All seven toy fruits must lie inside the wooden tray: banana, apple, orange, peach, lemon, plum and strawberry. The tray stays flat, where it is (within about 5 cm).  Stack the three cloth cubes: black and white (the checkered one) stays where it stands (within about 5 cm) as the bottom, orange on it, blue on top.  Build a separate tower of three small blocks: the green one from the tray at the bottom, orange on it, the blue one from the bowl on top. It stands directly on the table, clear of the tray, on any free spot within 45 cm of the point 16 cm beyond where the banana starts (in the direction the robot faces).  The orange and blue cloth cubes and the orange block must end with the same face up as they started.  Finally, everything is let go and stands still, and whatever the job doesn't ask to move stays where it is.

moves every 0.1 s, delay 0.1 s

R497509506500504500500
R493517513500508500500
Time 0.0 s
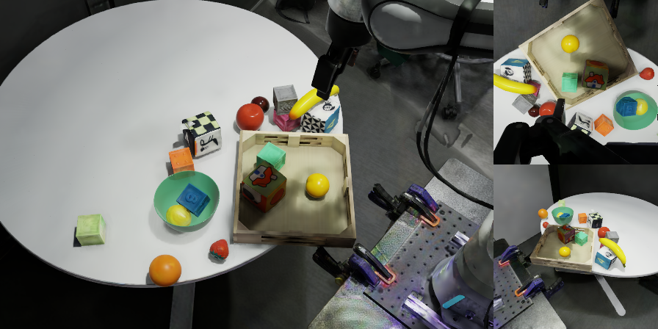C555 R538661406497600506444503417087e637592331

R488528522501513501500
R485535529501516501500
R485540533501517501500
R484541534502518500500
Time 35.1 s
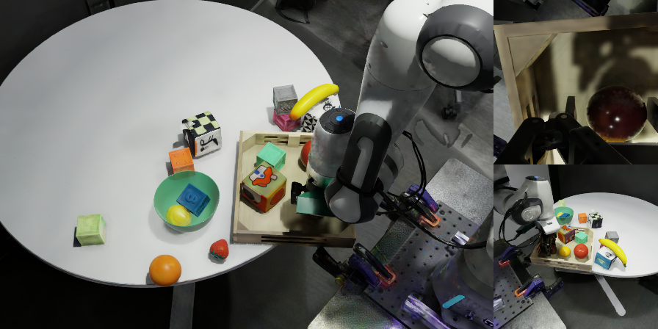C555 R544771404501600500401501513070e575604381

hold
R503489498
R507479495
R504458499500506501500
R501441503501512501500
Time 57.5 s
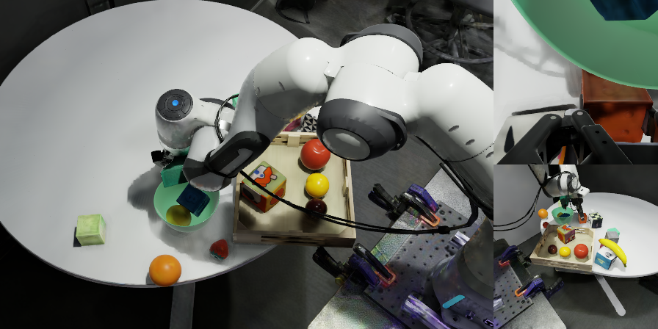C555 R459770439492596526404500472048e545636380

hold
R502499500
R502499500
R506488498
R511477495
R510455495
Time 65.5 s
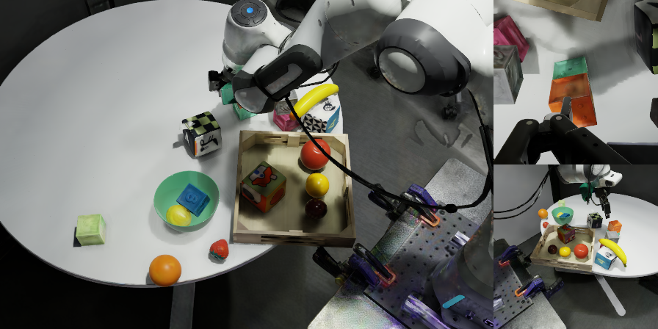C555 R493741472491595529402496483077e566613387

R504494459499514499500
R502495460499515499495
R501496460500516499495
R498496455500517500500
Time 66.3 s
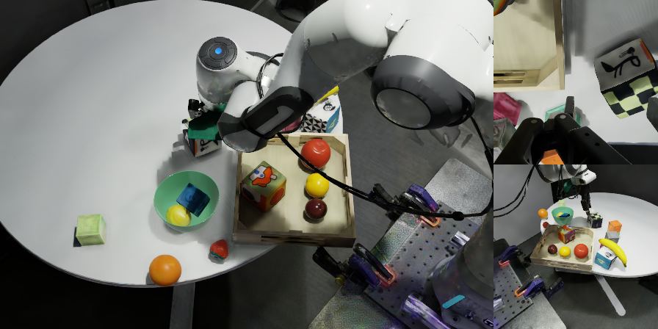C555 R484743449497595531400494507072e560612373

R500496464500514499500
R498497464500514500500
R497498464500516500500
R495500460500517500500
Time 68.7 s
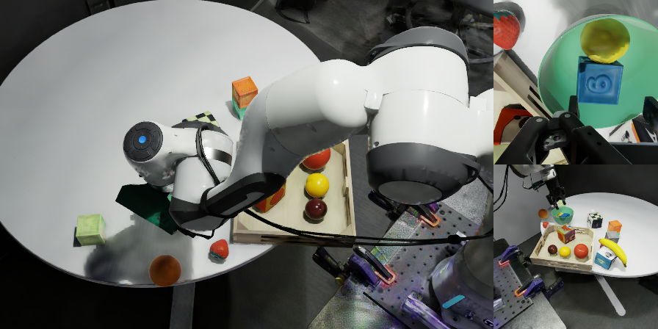C555 R466747404509595531416490553065e551616352

R503498498500505499500
R504497498500505499500
R504497498499505499500
R502497497499504499500
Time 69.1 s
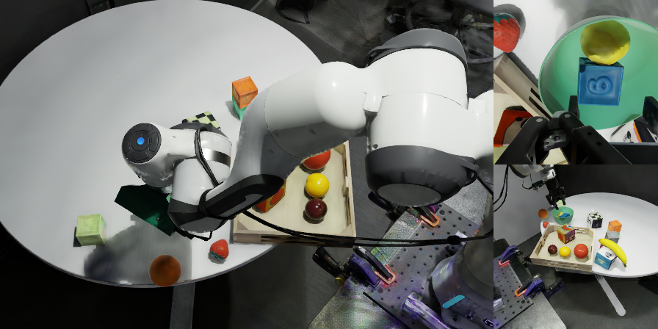C555 R467747404509595531417491555065e551616351

R501498498
hold
hold
hold
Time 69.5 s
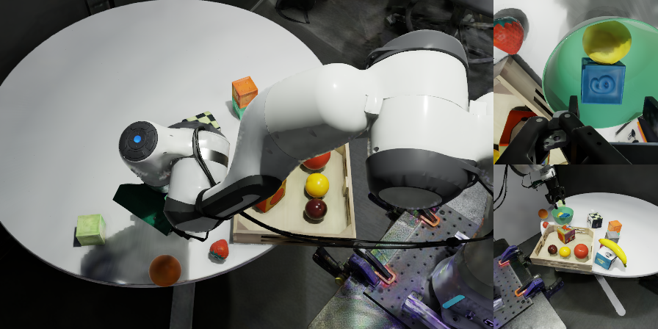C555 R467746403511595530418492557065e551617350

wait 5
R498508504
R496517508500501501500
R497529512500502501500
R498536515
R497533514
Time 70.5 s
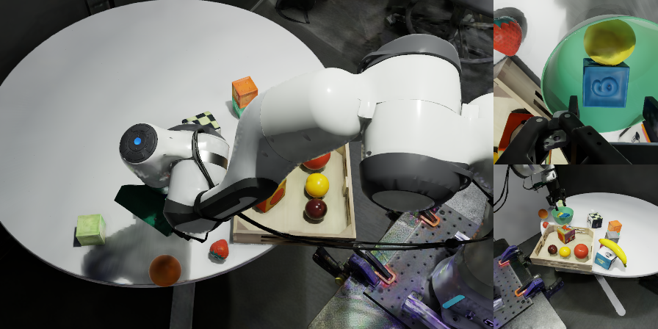C555 R468750404512595529419492558066e549619351

R497530512
R496525509
R495521506
R495518504
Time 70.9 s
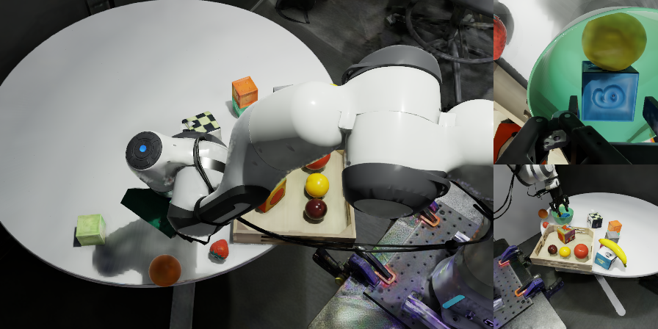C555 R469759408513594530420492559066e546624352

R496515503
R496513502
R497512502
R497512501
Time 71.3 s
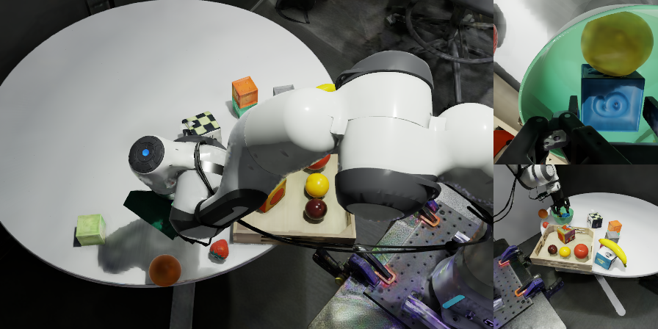C555 R469763409513594531420492559066e544627352

R497510500
R496508500
R496506499
R496505499
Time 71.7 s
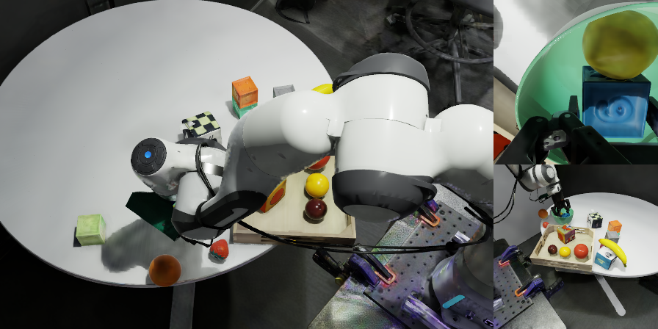C555 R470765410513594531420492559066e543628352

R496504499
R496504499
R497504498
R497504498
R498503499
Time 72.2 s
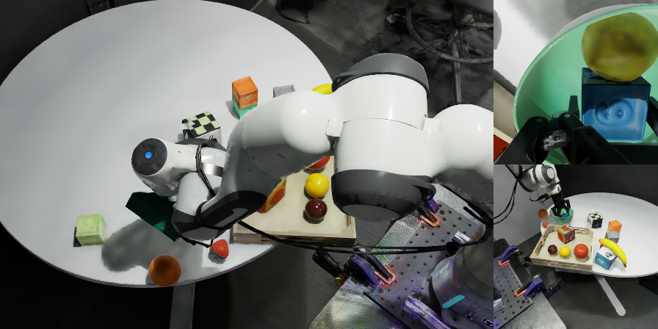C555 R469766410512594530420491559066e543628353

R500502499499500501460
R502501499500500500460
R502500499500499500460
R502499499500499500460
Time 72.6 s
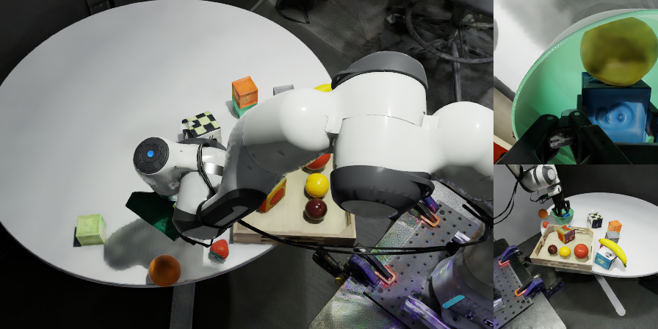C555 R468766410511595529420491560050e543629354

R502500499500499500460
R503500499500499499460
R503500499500499499460
R503500499
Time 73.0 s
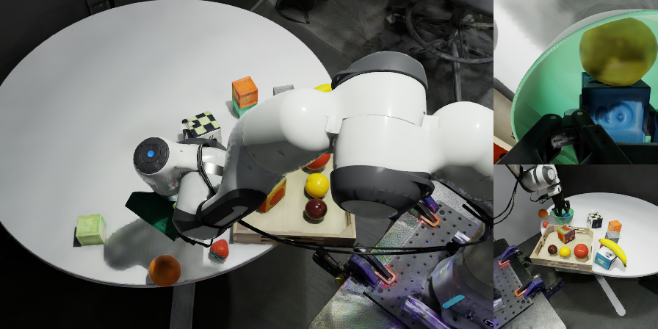C555 R468766410511595529420491559048e543629354

R503500499
R503499499
R502499499
R502499499
R502499499
R502499499
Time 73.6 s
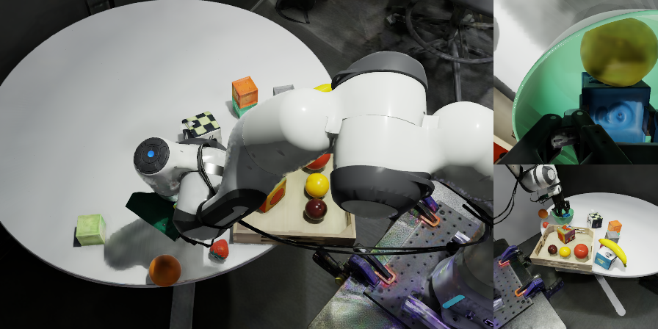C555 R469767410511595529420491559048e543628354

R502499499
R506490498
R510482496
R510471496500499500490
R508462498499497500490
R508445507497490500490
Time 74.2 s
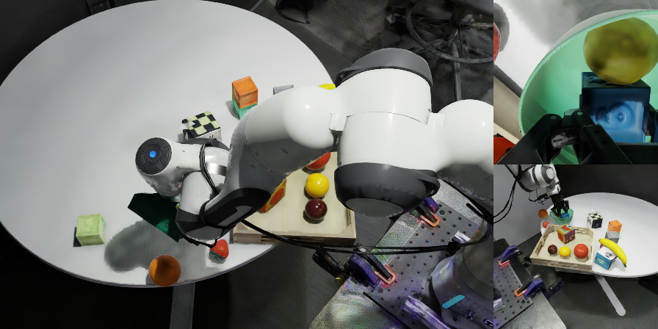C555 R470764409511595529419492558048e545626354

R509433514495485499490
R516430531493480499490
R522431544492477498490
R525447550492479499490
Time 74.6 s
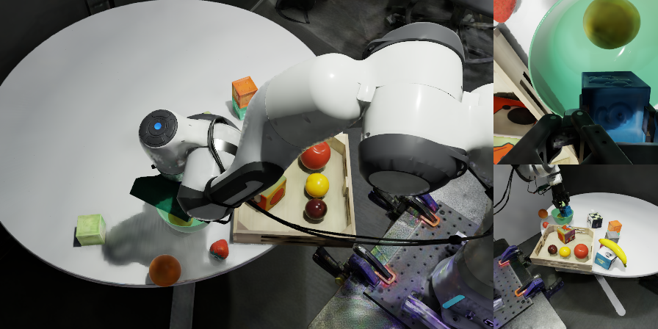C555 R471749413507596527411494544048e552616356

R525463549493482499490
R522475544494485499490
R515486529495489499490
R511489528495490499490
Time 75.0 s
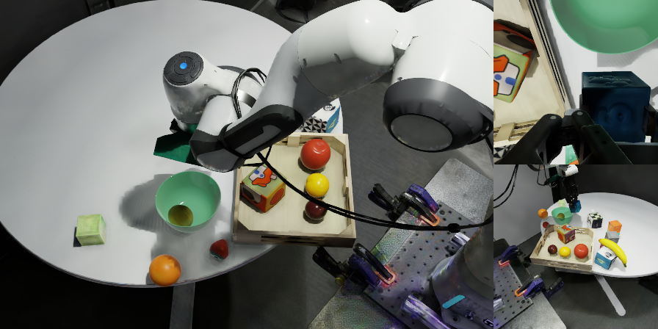C555 R478738429504597523404497527048e560609365

R510490530494490500490
R511488537494489500490
R509488534495491500490
R508486538495491500490
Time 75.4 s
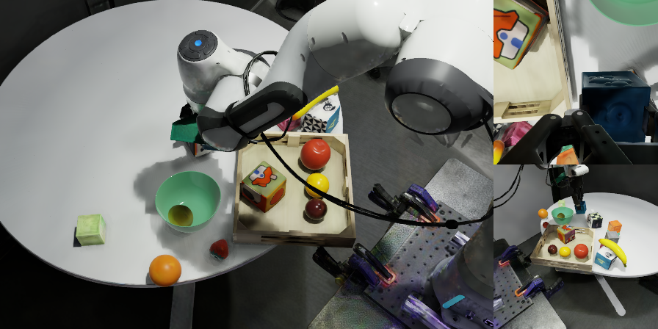C555 R483737438503598519401500515048e563608370

R507486539495490500490
R508486543494489500490
R505488536495492500490
R505489539495492500490
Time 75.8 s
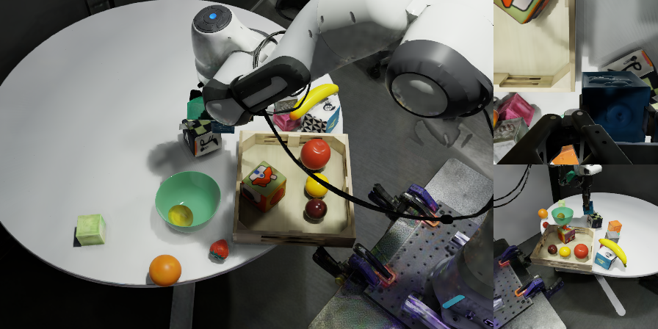C555 R487735449501599516400501504048e565608376

R504490540495491500490
R504491545494489500490
R502494541495491500490
R502497544495492500490
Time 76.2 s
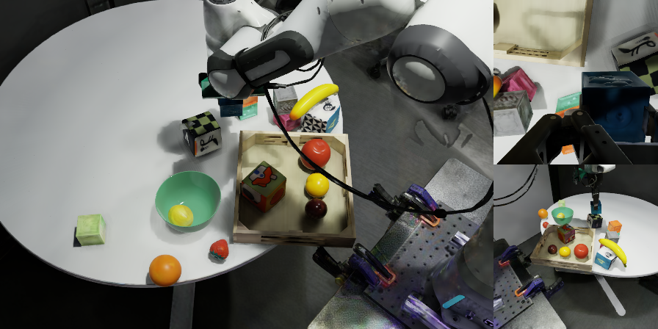C555 R492731460500599513400501494048e568609381

R502498546495491500490
R502499549495490500490
R500499543495492500490
R501504545495491500490
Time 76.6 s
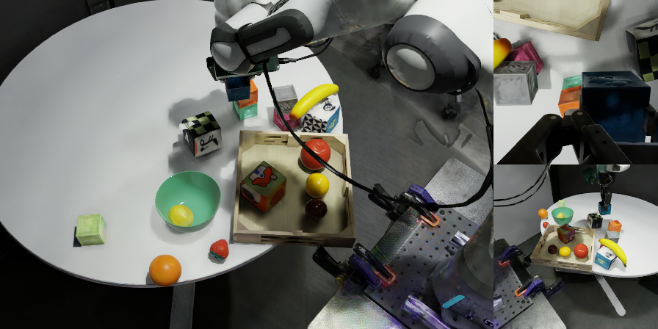C555 R495730471500600510401502483048e569612387

R501508543494489500490
R501511542494488500490
R500511538494490500490
R497515531495491501490
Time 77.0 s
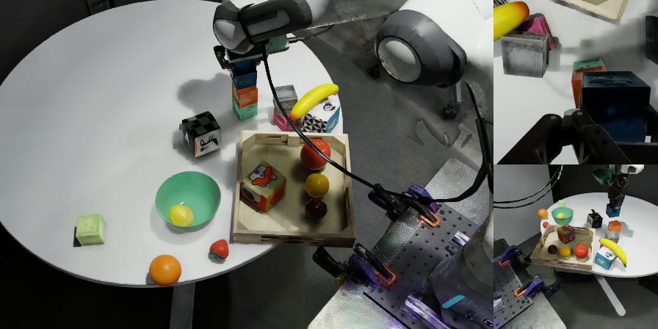C555 R499731482501600506404502472048e569617394

R494517523495491501490
R492517516495492501490
R492516513496493501490
R492511511497496501490
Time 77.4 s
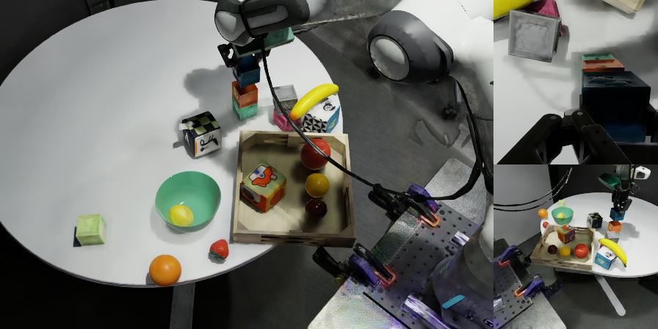C555 R500735487501600502407502463048e568622399

R493509509497498501490
R494508506
R495508505
R496509504
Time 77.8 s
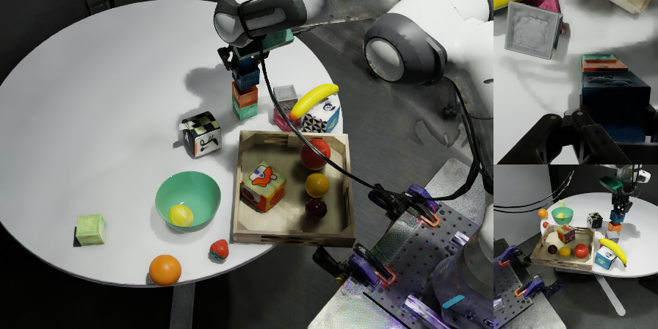C555 R500738488501600501409502460048e568624400

R496509504
R495507505
R495505506
R495503506
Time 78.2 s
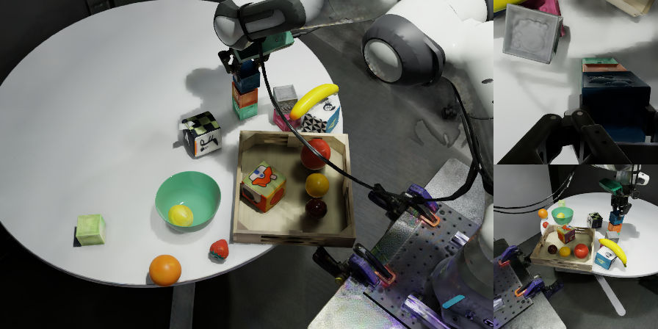C555 R500740487502600500409502459048e567625401

R494502507
R494502507
R495502507
R496502505
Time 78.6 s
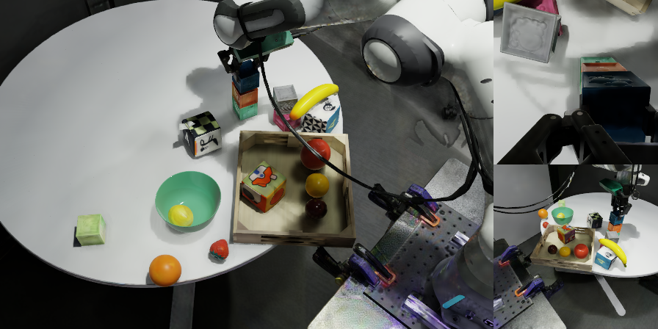C555 R500740488501600500408500460048e567626401

R498501503
hold
hold
R500498498
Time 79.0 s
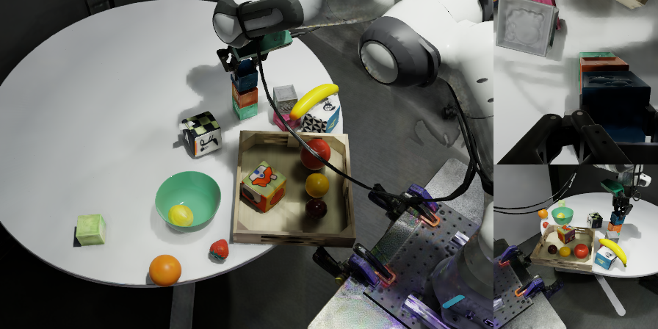C555 R499741489500600500408500460048e567627402

R501499498
R501499499
hold
hold
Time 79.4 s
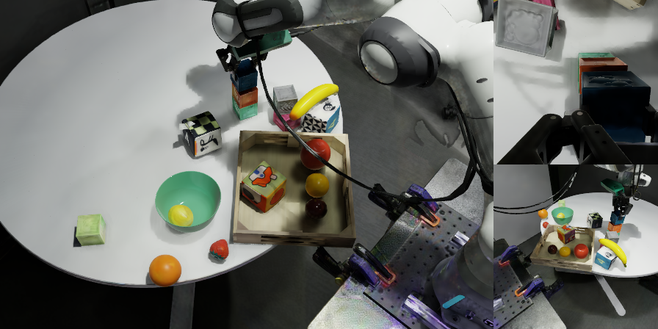C555 R499741489500600499408500460048e567627402

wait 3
R501501499
R501503500
R501504500
R501506500
R500507500
R500507500
R500506500
R500505501
R499504501501500500529
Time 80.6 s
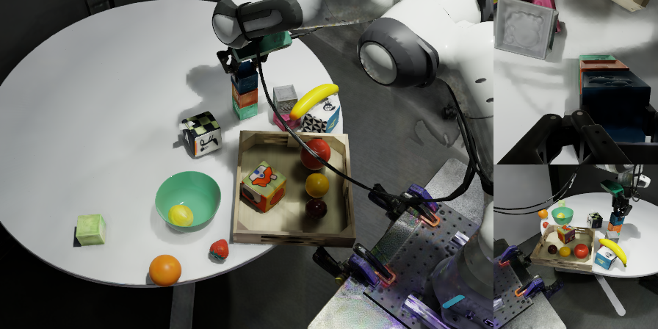C555 R499742488500600499408500460048e567628402

R499504501501500500529
R499503501501500500529
R499503501501500500521
R499503502501500500512
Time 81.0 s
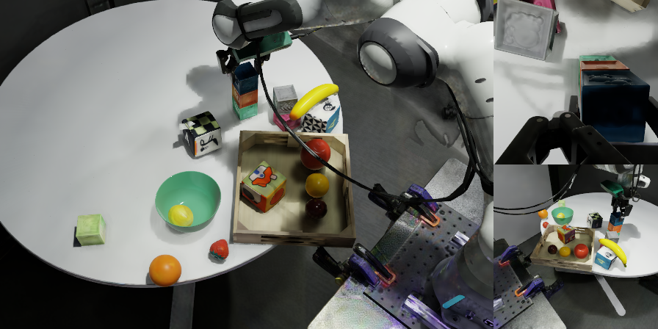C555 R499742488500600499408500460070e567628402

R499503502
R499502502
R498501502
R499500502
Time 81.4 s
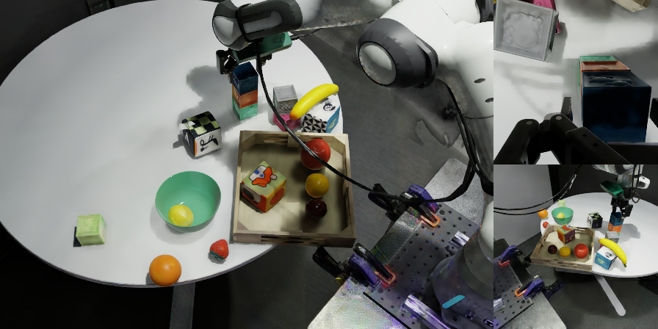C555 R499743488500600499408500460077e566628403

hold
R503490497
R506480493
R509466480500495500500
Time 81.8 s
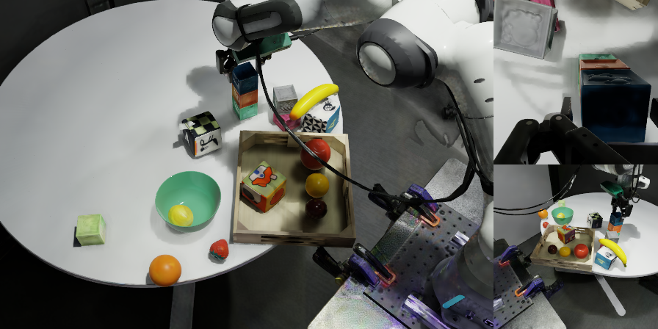C555 R499743489500600499408500460077e567628402

R512454468500491500500
R516459453500489499500
R520469442499490499500
R522481438499491499500
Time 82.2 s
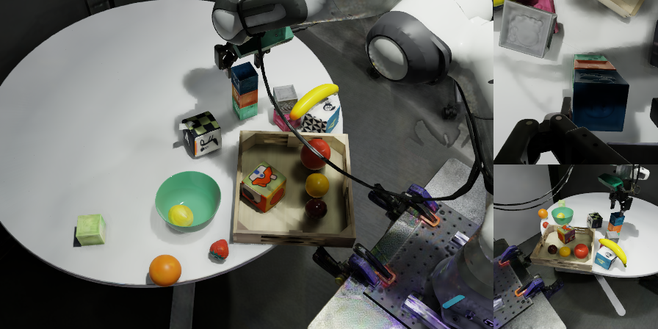C555 R498734484499600500411499454077e569621398

R523491437500491499500
R524497438500492499500
R524499440500492499500
R523499440500492499505
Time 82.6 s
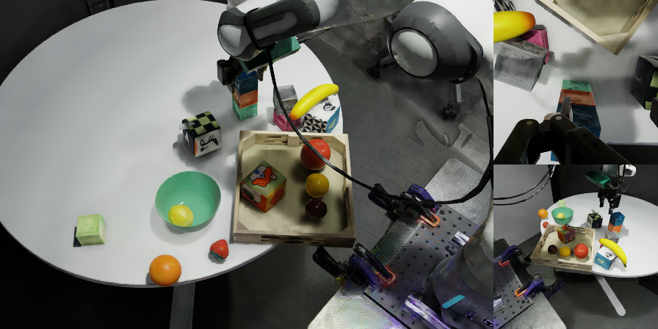C555 R500733469499600500415499448077e572612391

R523498441500492499505
R522498443501492500500
R522497443501492500500
R522498443501492500500
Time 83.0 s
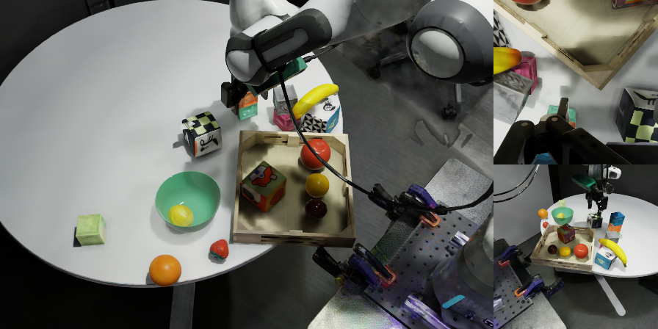C555 R503735455500600499419499442082e575606385

R522497445501492500500
R522498445501493500500
R522499445501493500500
R521499446501494500500
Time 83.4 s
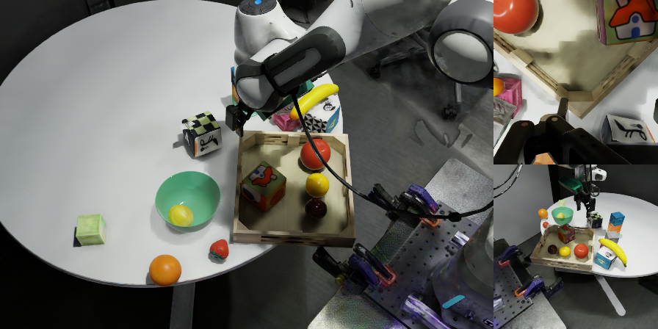C555 R505737440500600499423499436082e578601379

R520501451501494500505
R519502457501495500505
R518502464501496499500
R517501470501496499500
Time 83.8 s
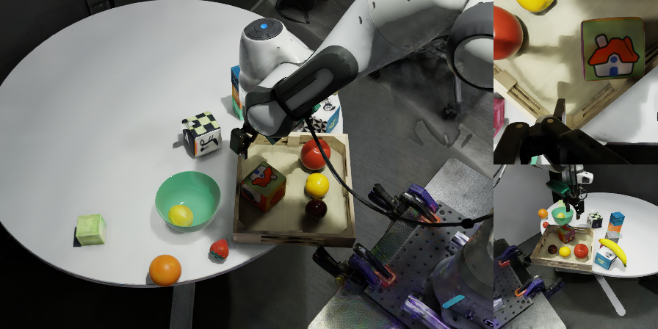C555 R507739427499600499427499431087e580598375

R515500476
R513497482
R512498486501499500500
R511499489501498500500
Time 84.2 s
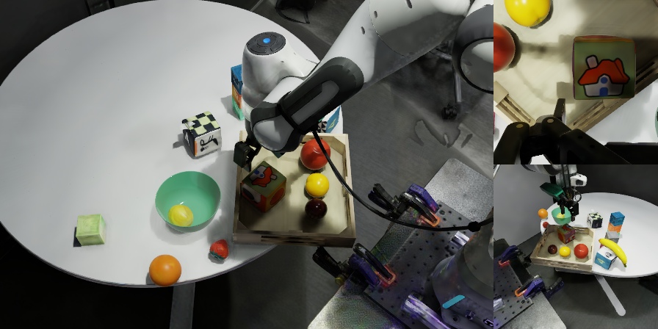C555 R509741422500600499430499429087e581598373

R510500489
R510502490501497500500
R509503490501497500500
R509503491501497500500
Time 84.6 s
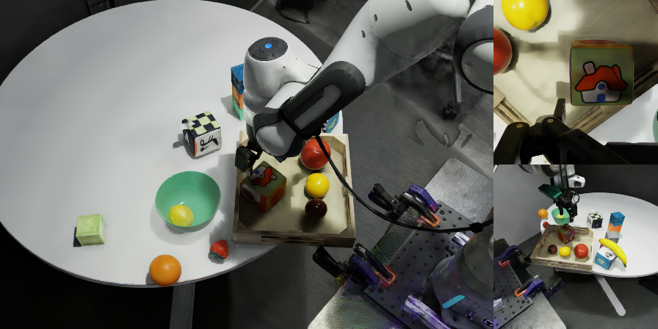C555 R509743420500600499431499428087e581598373

R508502492
R508500494
R507499495
R507499496
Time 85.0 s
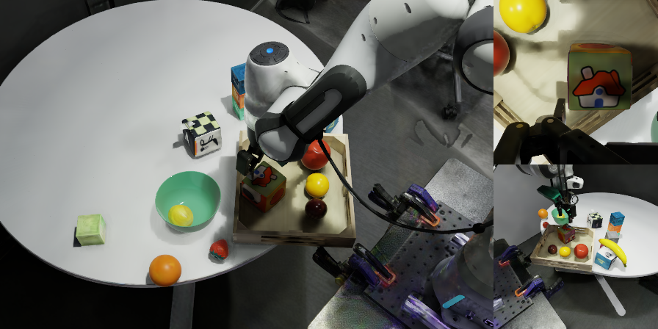C555 R510744419500600499432499427087e581598373

R507499496
R507499496
R507498497
R505497498
R504496499
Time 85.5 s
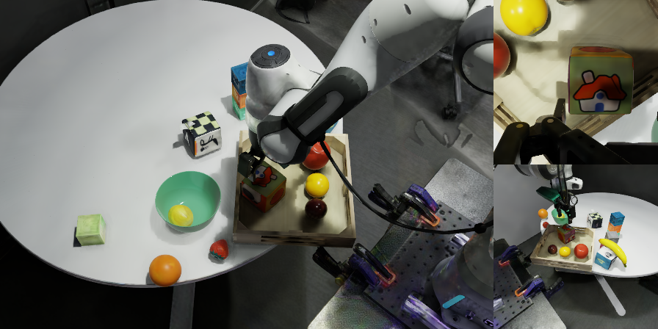C555 R511745418500600500432500426087e581597373

R502495499
R502496500
R501498500
hold
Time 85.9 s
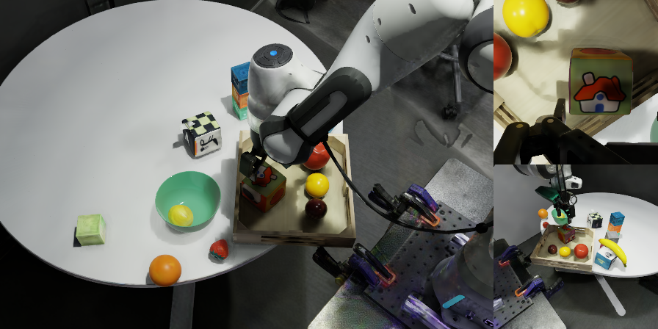C555 R511743418500600500433500426087e582597372

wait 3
R498510503
R496519504
R496528504500501500500
R495536504
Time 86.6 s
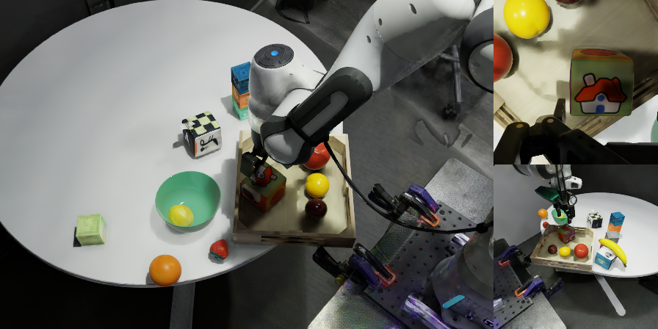C555 R512744418500600500433500426087e581597373

R495540504
R495540504
R494530505
R493526506
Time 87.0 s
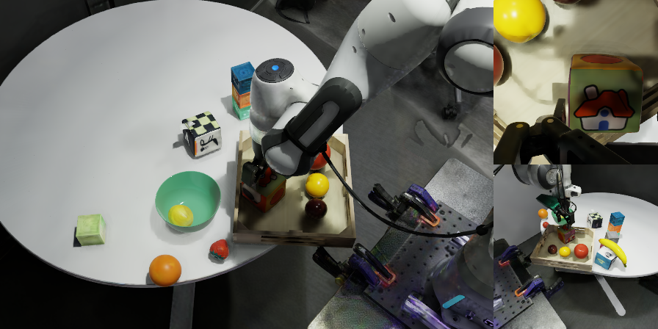C555 R512753417500600500433500426087e577600376

R492523507
R492522508
R493518507
R494518507
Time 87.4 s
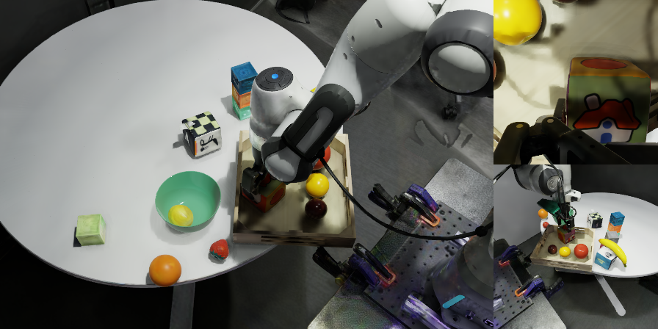C555 R512758417499600500433499426087e574603378

R494517507
R495517506
R495518506
R495516506
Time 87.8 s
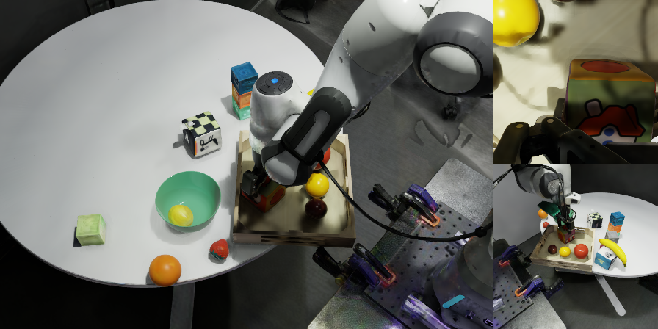C555 R512760417499600500433499426087e572605379

R495514506
R495512507
R495510507
R495509507
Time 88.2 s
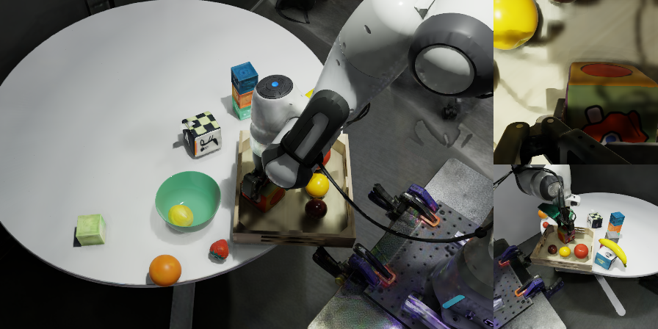C555 R513762416499600499433499426087e571606380

R495509507
R495509507
R496508506
R498507504500502499460
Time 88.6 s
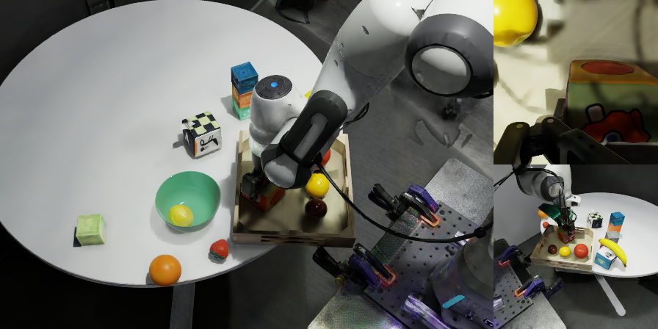C555 R512763417499600500433499426087e570607380

R499504501500502499460
R500501500500502500460
R500499498500501500460
R501499498500501500460
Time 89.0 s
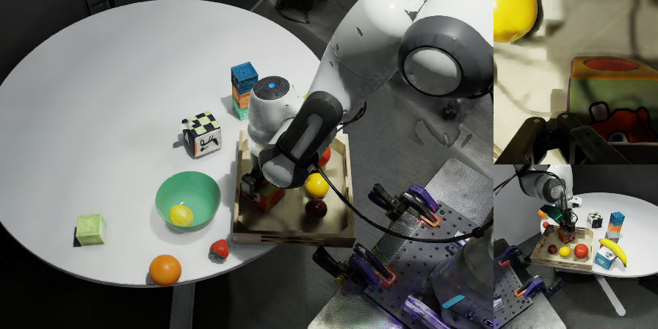C555 R511765419500600500432500427069e569608381

R501498498500501500460
R501498498500501500460
R501499498
R501499498
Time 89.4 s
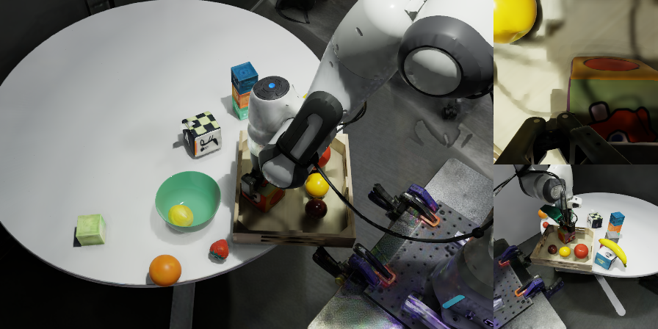C555 R511765419500600500432500427069e569608381

R501499498
R501499498
R501499498
R501499498
R501499498
R501499498
R501499499
R501499499
R502499499
R509488496
R516477494
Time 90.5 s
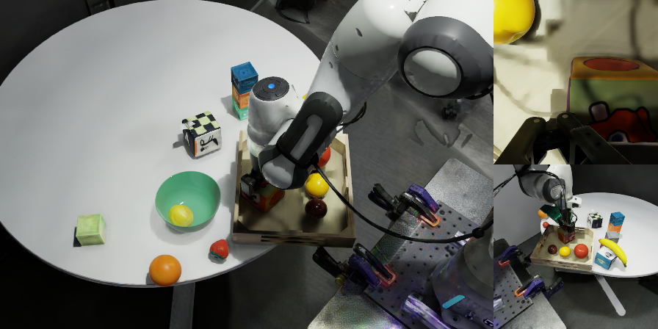C555 R511765418500600500431500427069e569607381

R516457499500504500490
R513438505500507500490
R499431519500509500490
R485430529499511499490
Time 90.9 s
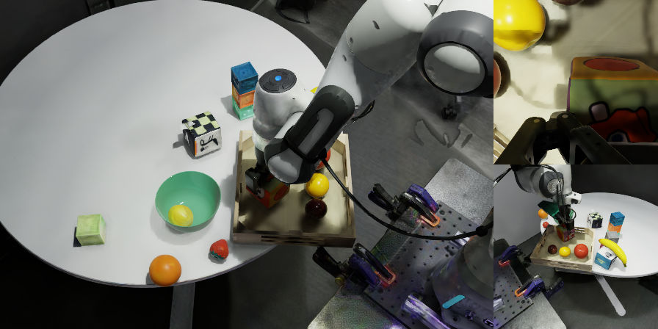C555 R514756419499600501429500430069e574603378

R475447534499510499490
R467465536498508499490
R463481536498507499490
R470493528497505499490
